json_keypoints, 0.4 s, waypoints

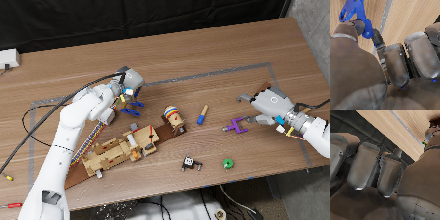R 478 -274 207, 41 23 -88, -87 -18 -46, 45, tips -66 -135 234, -63 -193 235, -30 -145 134, -9 -147 131, 10 -154 122. L 648 74 129, 18 7 -98, 87 -48 12, 12, tips -57 157 220, -57 179 222, -30 153 127, -9 155 123, 10 161 115. Camera 47 80 1131, 46 -9 -88, -19 -98 0
{"right": {"points": [428.0, -302.6, 312.7, 506.2, -268.6, 222.1, 449.3, -280.3, 192.2], "thumb": [-66.4, -135.3, 233.8], "index": [-63.4, -192.6, 234.6], "middle": [-30.0, -144.6, 134.2], "ring": [-8.9, -146.8, 130.5], "little": [10.0, -153.5, 122.4]}, "left": {"points": [626.4, 65.7, 246.9, 661.6, 66.7, 131.1, 634.2, 81.9, 127.2], "thumb": [-56.6, 157.3, 220.3], "index": [-56.9, 178.6, 222.3], "middle": [-29.8, 152.9, 127.1], "ring": [-9.0, 154.8, 123.3], "little": [10.4, 160.5, 115.1]}}

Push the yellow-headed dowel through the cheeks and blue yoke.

{"right": {"points": [425.5, -379.9, 264.5, 499.5, -393.6, 165.7, 442.1, -415.3, 146.6], "middle": [-29.9, -144.5, 134.2], "ring": [-9.0, -146.8, 130.5]}, "left": {"points": [532.3, 194.4, 330.4, 561.4, 165.6, 217.2, 542.0, 168.6, 213.2], "ring": [-9.0, 154.7, 123.5]}}
